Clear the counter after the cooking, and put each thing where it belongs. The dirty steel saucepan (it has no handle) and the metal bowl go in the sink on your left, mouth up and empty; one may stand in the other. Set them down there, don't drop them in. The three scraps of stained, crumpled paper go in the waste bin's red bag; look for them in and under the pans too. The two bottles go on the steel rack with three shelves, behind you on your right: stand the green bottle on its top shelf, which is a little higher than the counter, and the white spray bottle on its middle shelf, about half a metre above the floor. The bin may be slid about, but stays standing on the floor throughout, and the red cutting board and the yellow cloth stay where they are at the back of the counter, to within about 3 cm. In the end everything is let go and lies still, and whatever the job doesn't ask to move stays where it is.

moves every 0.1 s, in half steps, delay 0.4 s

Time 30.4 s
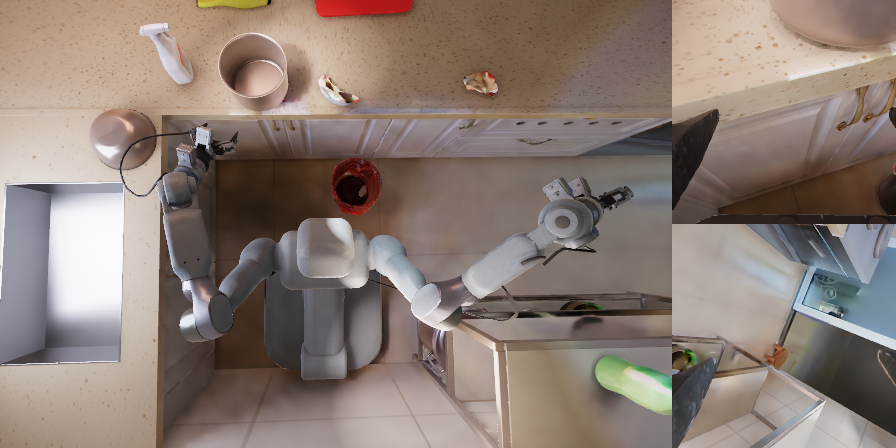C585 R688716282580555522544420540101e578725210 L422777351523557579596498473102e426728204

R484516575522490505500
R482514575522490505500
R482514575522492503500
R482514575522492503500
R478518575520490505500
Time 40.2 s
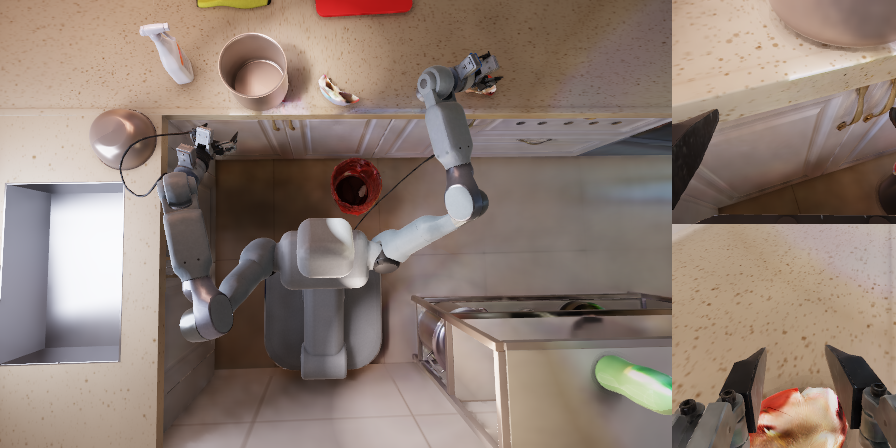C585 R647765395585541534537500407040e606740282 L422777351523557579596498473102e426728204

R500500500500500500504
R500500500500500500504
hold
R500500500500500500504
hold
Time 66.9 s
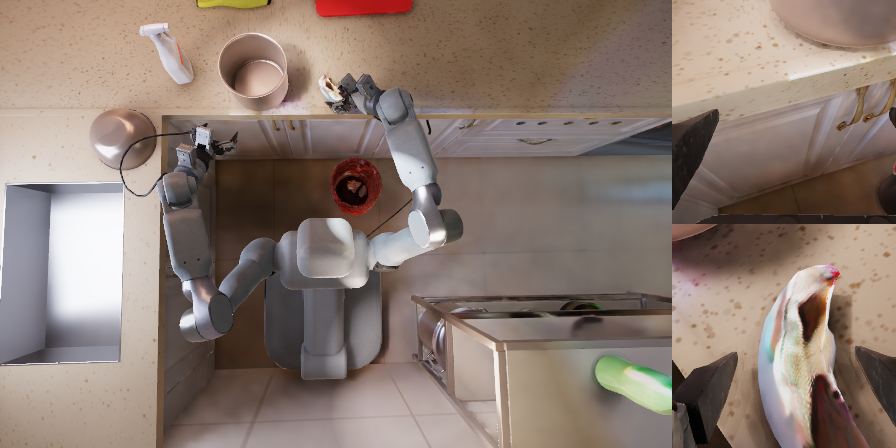C585 R509784382445571544562500578076e577719264 L422777351523557579596498473102e426728204

R498498500500500500488
R500500500500500500488
R500500500500500500488
R500500500500500500488
R500500500500500500488
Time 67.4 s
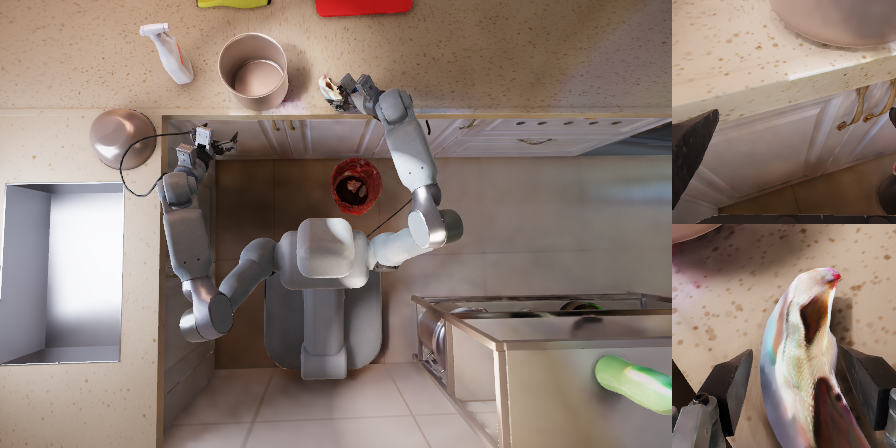C585 R508783382445571544562500578055e577719263 L422777351523557579596498473102e426728204

R500500500500500500488
R500500500500500500488
R500500500500500500494
R500500500500500500494
R506478494500500500494
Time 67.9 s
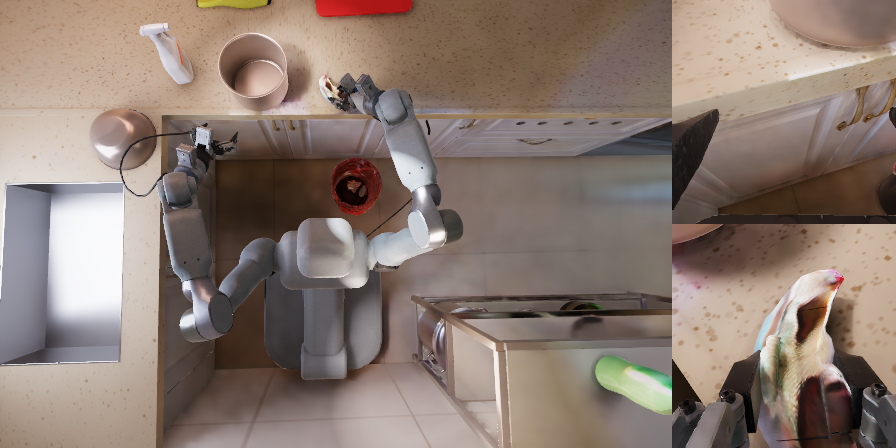C585 R508783382445571544562500578040e577719263 L422777351523557579596498473102e426728204

R513454491500500500504
R521422489
R527408486
R520436495
R512474503
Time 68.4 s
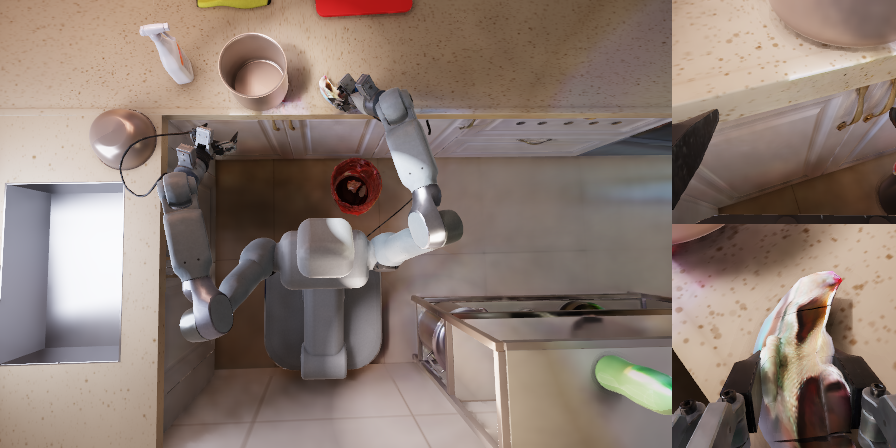C585 R509781381445571543562500578040e577719262 L422777351523557579596498473102e426728204

R508504502
R508506502
R508504502
R508504502
R506502502
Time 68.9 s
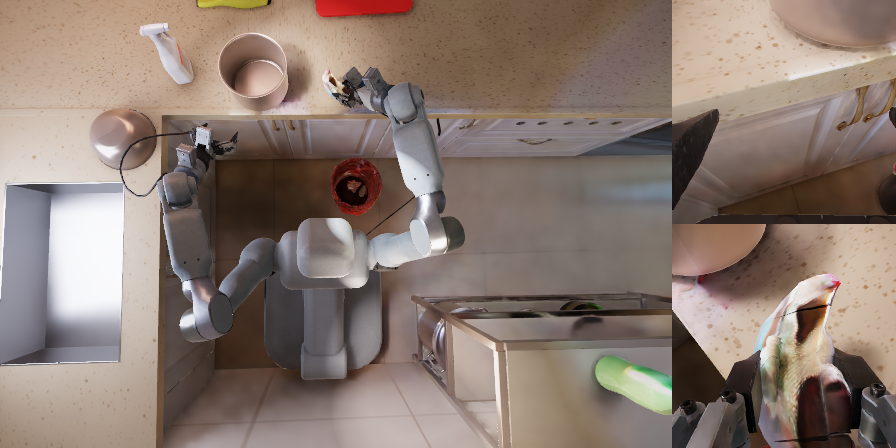C585 R511768379445571544562500579040e578718258 L422777351523557579596498473102e426728204

hold
hold
hold
hold
hold
hold
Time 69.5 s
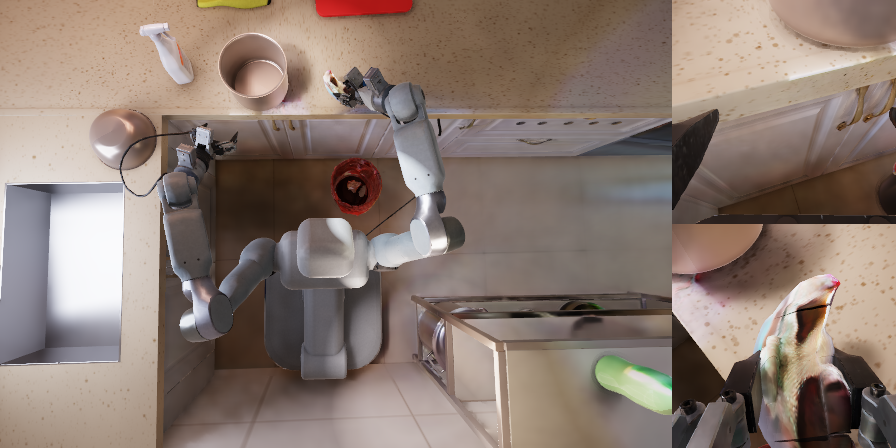C585 R512768379445571544562500578040e578718257 L422777351523557579596498473102e426728204

hold
R504500470500498500500
R509500440500494502500
R510496436500494502500
R510500436500496502500e502496438
R510504428500494500500e496496430
R512506425
R512512429500496500500
R512520427500494500500
R514524429e500508434
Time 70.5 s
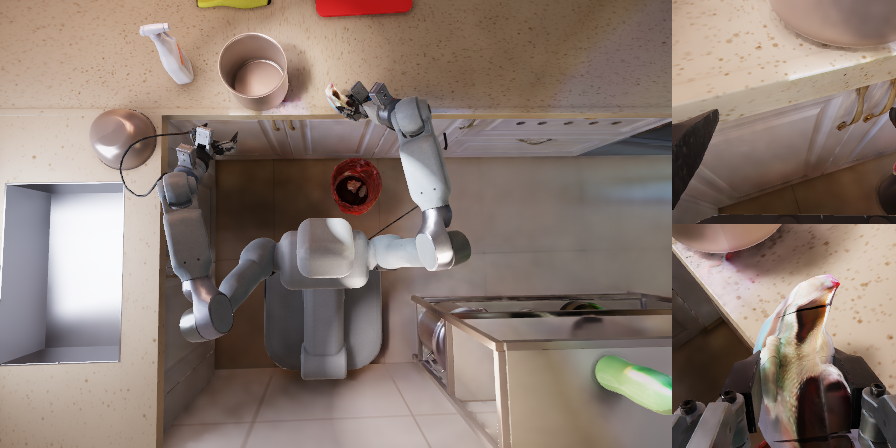C585 R515769366442570541559501581040e582718248 L422777351523557579596498473102e426728204

R514534435498496500500e489506439
R515548443496498496500
R517554447496498496500
R515556455496498496500
R516564463496498496500
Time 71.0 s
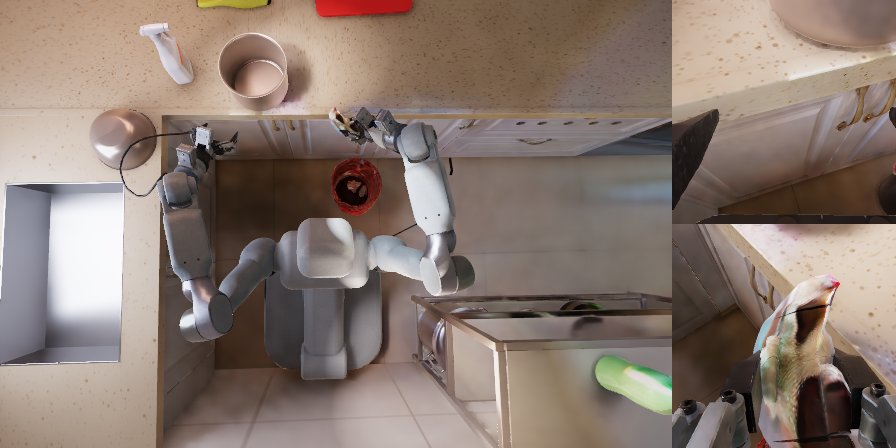C585 R518773349440570539556502583040e584720232 L422777351523557579596498473102e426728204

R514566467496498496500e495504482
R514568471494500496500e491500487
R515572477494502494500
R515572479494500494500
R513572481494500496500
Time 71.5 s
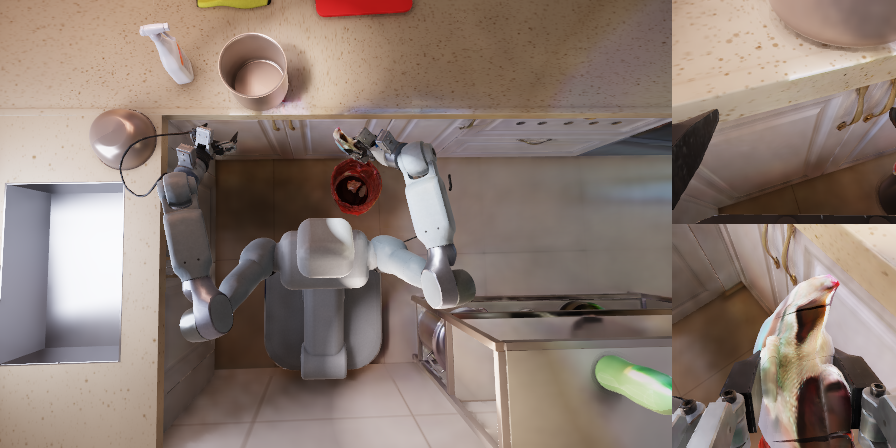C585 R522787338442574535554503584040e585722224 L422777351523557579596498473102e426728204

R513574485494502496500
R513576485492502494500
R513576487492500494500
R515576491492502494500e518500531
R513576489492502496500e522500533
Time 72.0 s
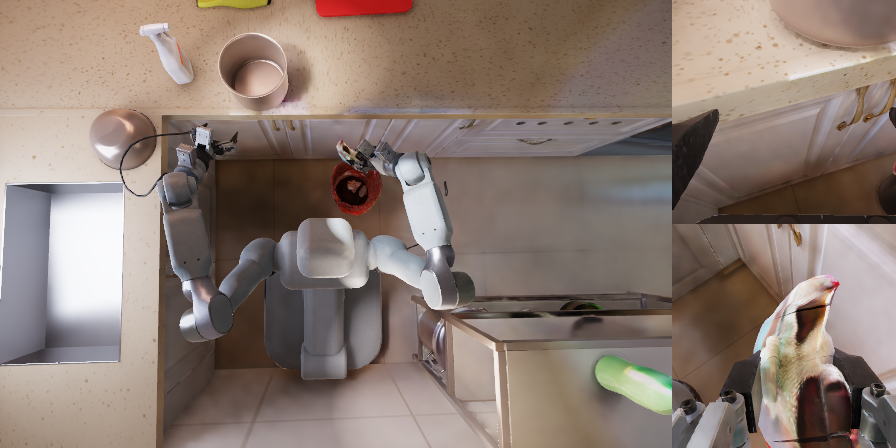C585 R526804333446577532555504584040e585722224 L422777351523557579596498473102e426728204

R511576489492502496500
R513578489492502494500
R513576491494502494500
R513576491494502494500e513500547
R513578491492502494500e515502553
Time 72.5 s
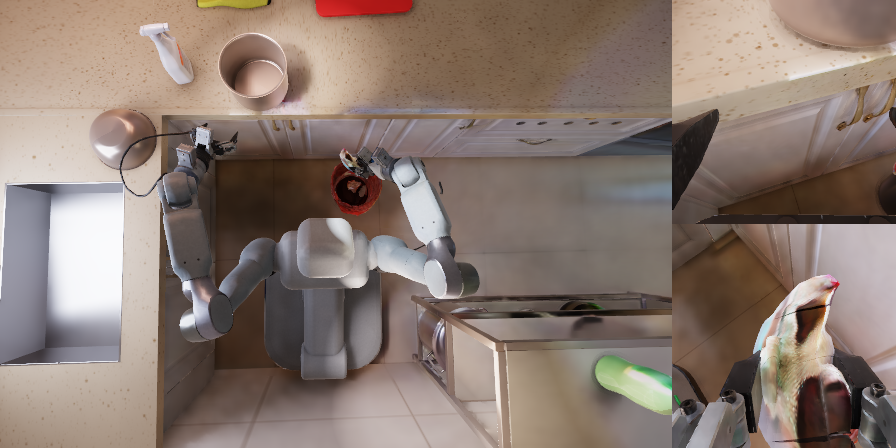C585 R529822331450582529556505582040e588722231 L422777351523557579596498473102e426728204

R511576491492502494500
R511574491494502494500
R513576491494502494500
R513576489492502494500
R513576491492504494500e514514569
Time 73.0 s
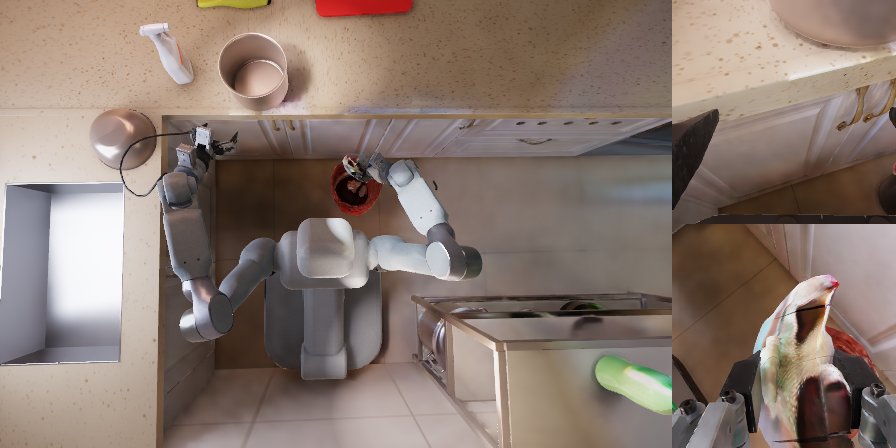C585 R533842330456586526559506581040e590721244 L422777351523557579596498473102e426728204

R515576491494504494500e516518571
R509574490494502496500
R507574490494502494500
R508574492494502494500
R507572490494500494500
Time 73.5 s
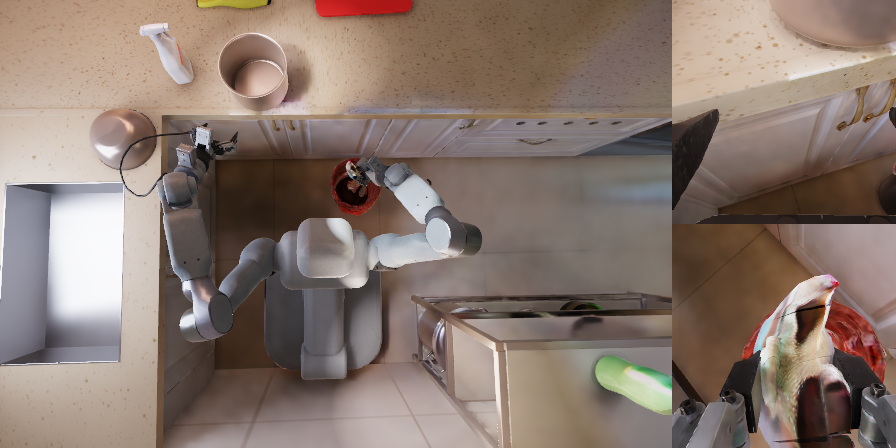C585 R537858330462589524561506579040e590723258 L422777351523557579596498473102e426728204

R508574492496502494500e512536577
R506574494498502494500e514542577
R502572492496502496500
R504572494496502496500
R506572496498502494500
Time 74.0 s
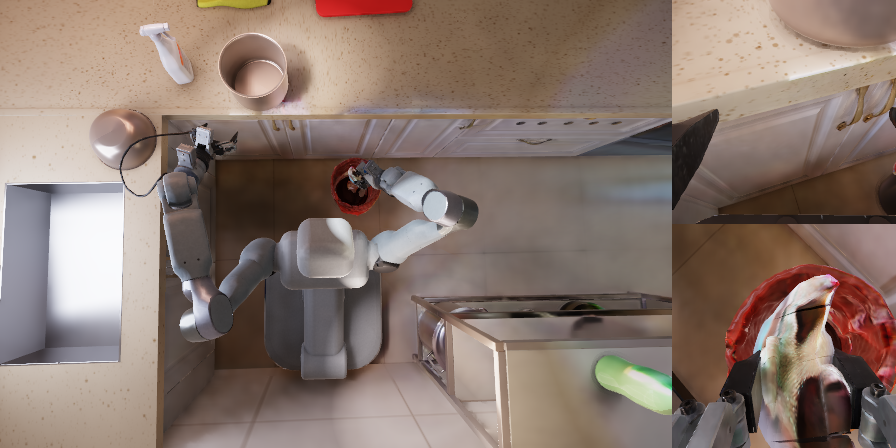C585 R541879328468592521564505577040e591730279 L422777351523557579596498473102e426728204

R506572496498502494500
R502572496498502494500e504562568
R502574498498504494500e506568564
R500572498
R498574498498502498500
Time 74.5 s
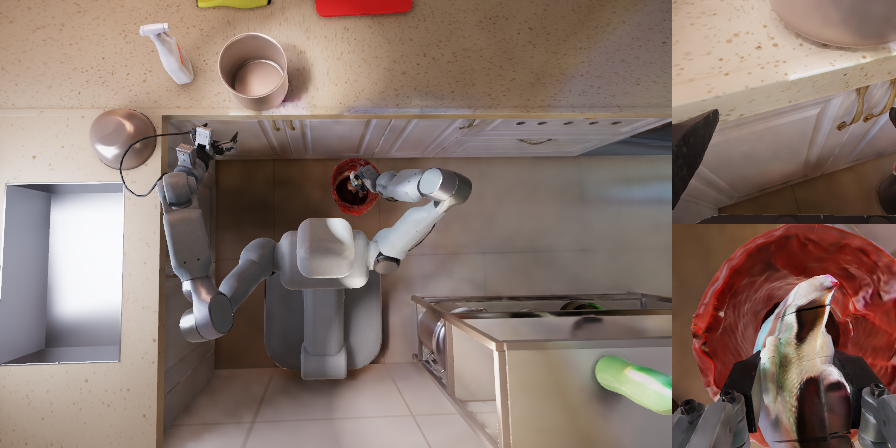C585 R543895328473594520567503574040e592740295 L422777351523557579596498473102e426728204

R498574500500502496500
R492572500500502496500
R488572501
R486574507e500580540
R485572509e502580534
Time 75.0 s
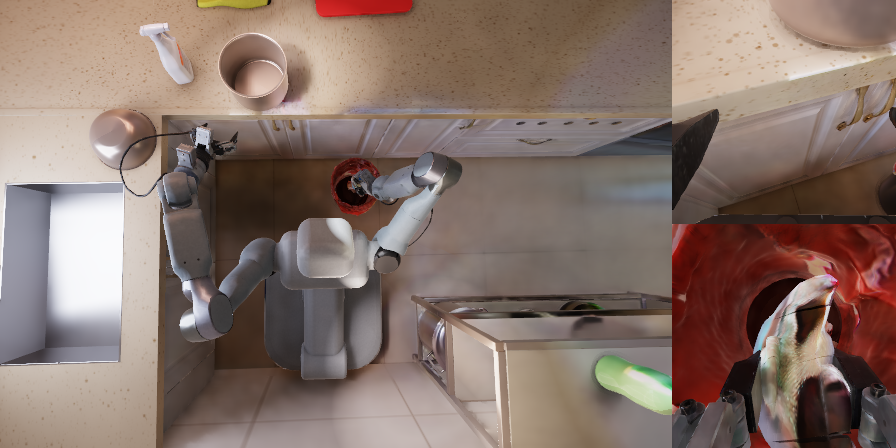C585 R545913327478595520569501572040e592756310 L422777351523557579596498473102e426728204

R485572511
R483566511
R485556509
R488544507
R490524507
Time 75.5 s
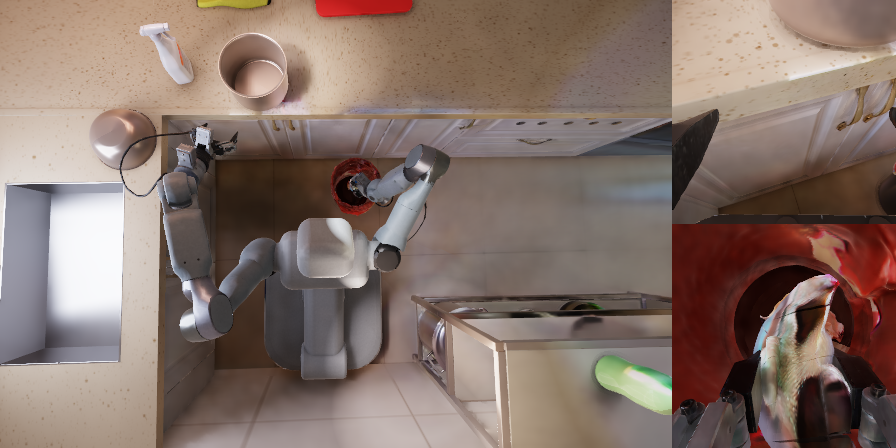C585 R544932328480596520570500572040e590774321 L422777351523557579596498473102e426728204

R490518507
R487518509e504524504
R490522507e504526502
R492518508
R492514508
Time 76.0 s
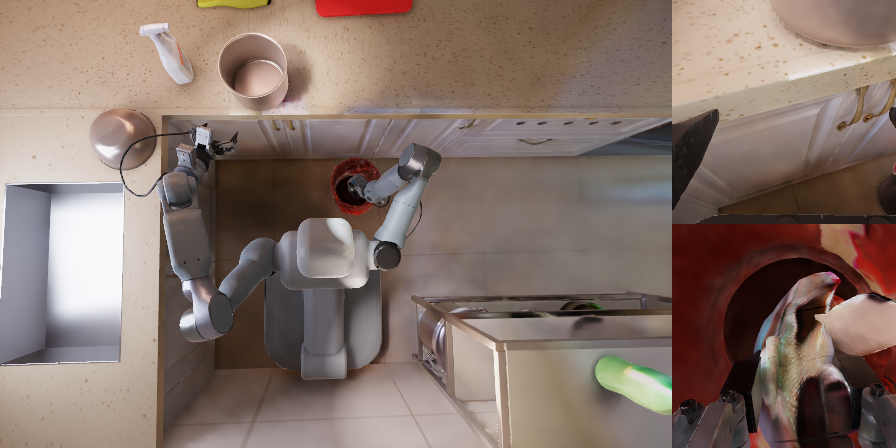C585 R543943329480596520570500572040e588786326 L422777351523557579596498473102e426728204

R490512507
R490512507
R492512508
R494508506
R494504504
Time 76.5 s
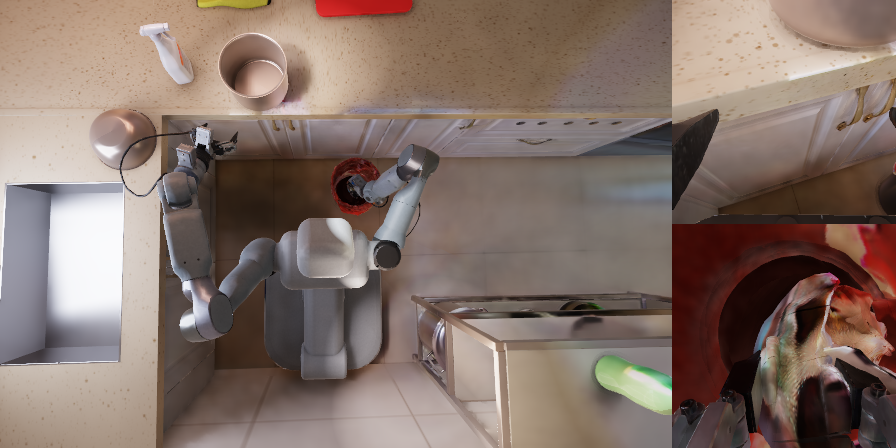C585 R542948329480596520570500572040e588791326 L422777351523557579596498473102e426728204

R494500504
R494500506
R494498506
R492498504
R494498504
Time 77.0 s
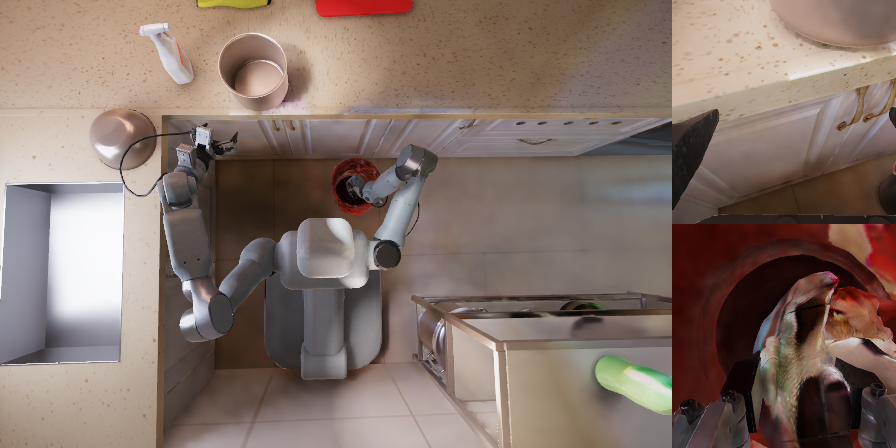C585 R542950330479596520570500572040e588793327 L422777351523557579596498473102e426728204

R494498502
hold
hold
hold
hold
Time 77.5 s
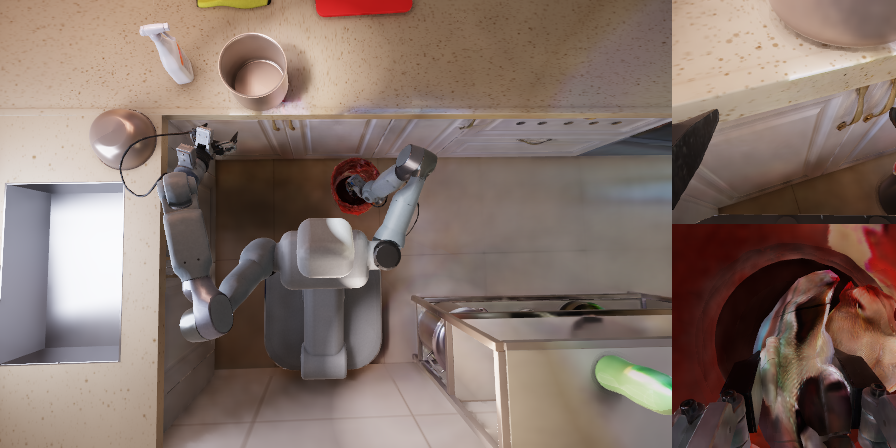C585 R541950330479596520570500572040e587793327 L422777351523557579596498473102e426728204

hold
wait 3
R500500500500500500539
R500500500500500500539
R500500500500500500530
R500500500500500500511
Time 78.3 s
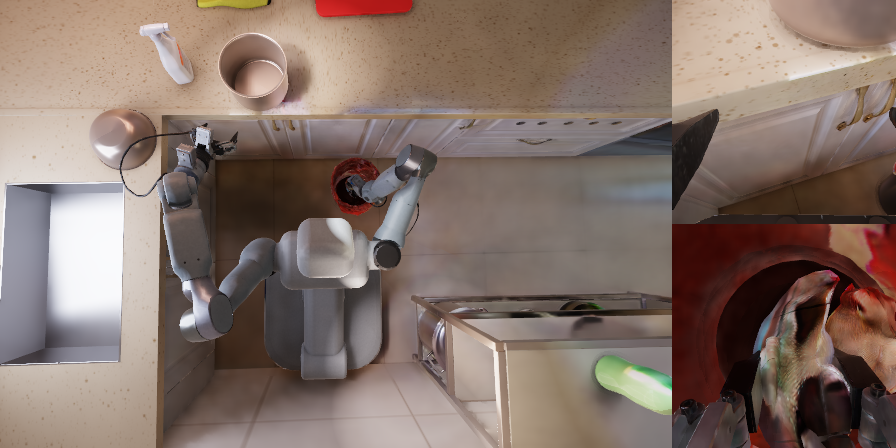C585 R541950330479596520570500572040e587793327 L422777351523557579596498473102e426728204

hold
hold
hold
hold
R502476498 L497480512500502500460
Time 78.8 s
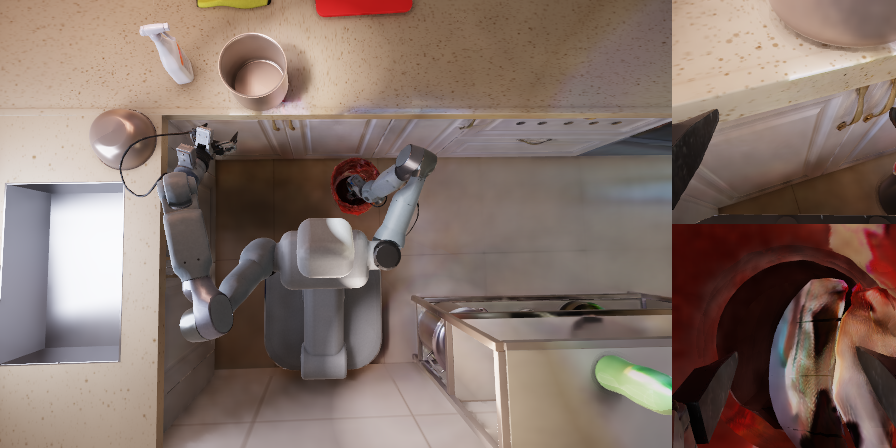C585 R541950330479596520570500572077e587793327 L422777351523557579596498473102e426728204

R502452498 L497460524500504500460
R508418498 L494430544502508498468
R514398495 L491414556502510498488
R514384493e547394445 L488404567502508498500e497468582
R515382491e552394431 L494400574502508500500e509466593
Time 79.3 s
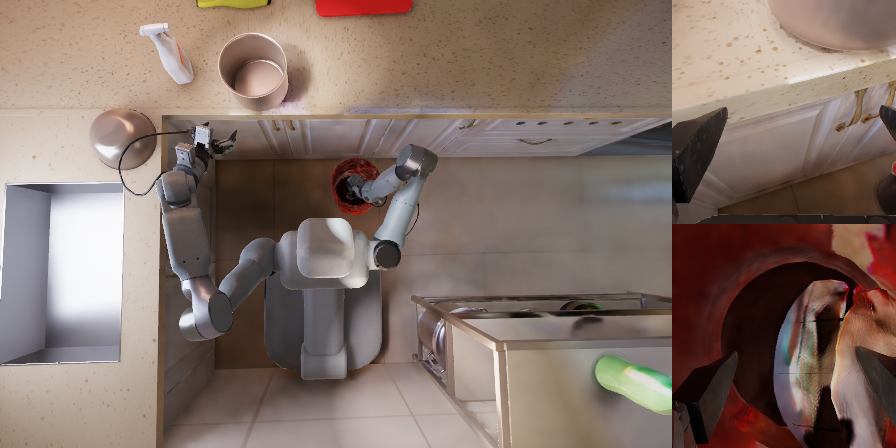C585 R540945330479596520569500572078e589787325 L421774353524557579596498472073e426727207

R515380487 L498416576502508502500
R519380485 L500428574502508502500
R512398497504500504494 L506450568500508500500e513482587
R502414508506502506494e541440420 L510462567500508502500e521484583
R499424512506502506494e540454422 L508472565500506504500
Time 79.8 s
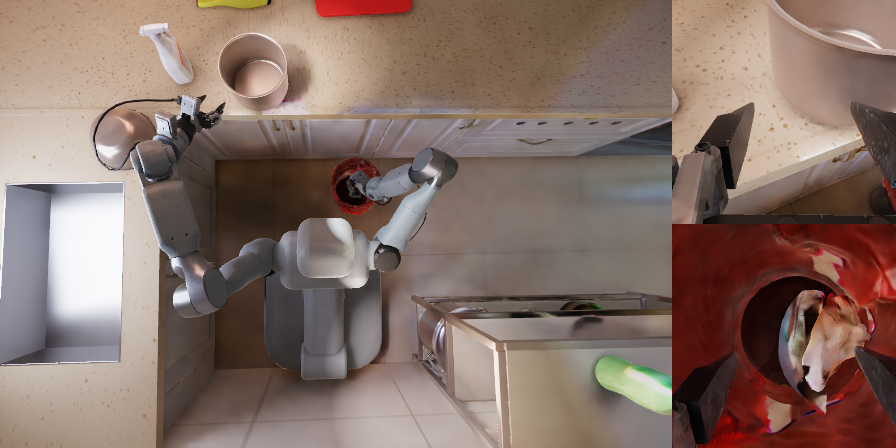C585 R543918328479596520569500572078e597765313 L421752368532556577593497464062e424721224

R498448508504502506500 L505482544
R499450510506500506500 L512488543500504502500
R497440510506500508500 L517488553500506502500
R493428516508502508500 L520490565500508502500e518500579
R497450512506502506500 L513494545e521500559
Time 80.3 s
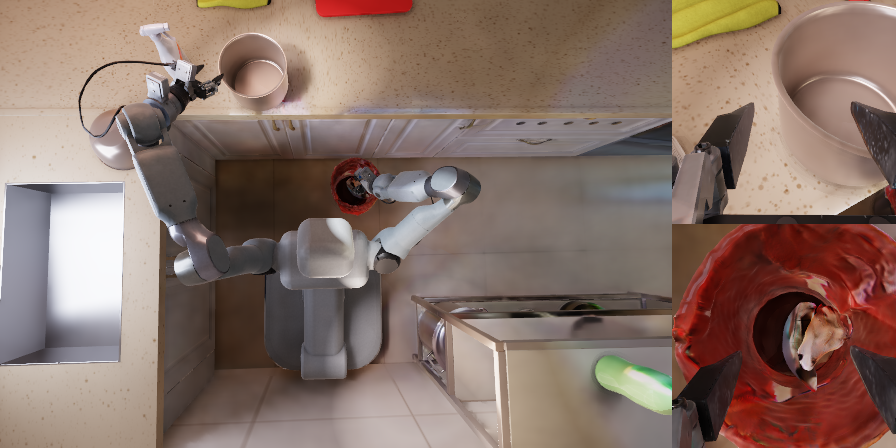C585 R543899328475594523569501572072e605749295 L423744382536556575591497458062e426718242

R497450512506500506500 L506498538500502504500
R497440512506502508500 L508498539500504504500
R493426518510502509500e529486421 L516500543498506502500
R495450512506502506500e523496445 L512502531
R493448512506500508500 L503500514
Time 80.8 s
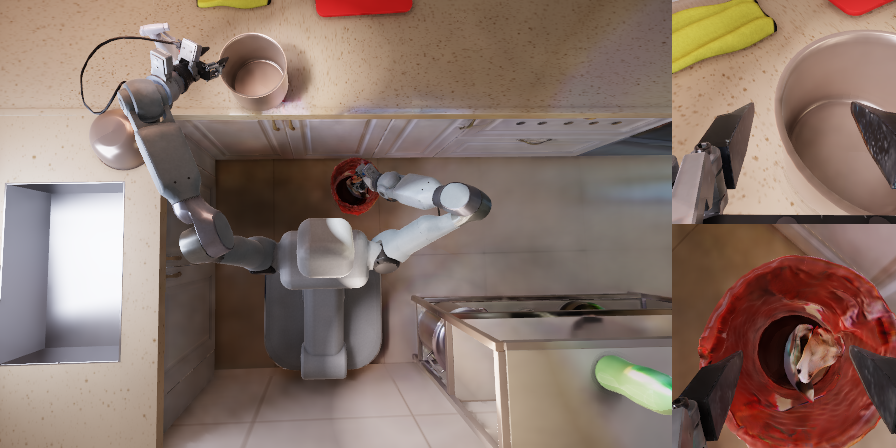C585 R541885331469591527569502573071e609742282 L427741393539557573589498454062e428719256

R493438514508500508500
R493426522512502509500
R495450512508502506500 Le512498505
R495450512506502508500 Le512498505
R493440512505502510500
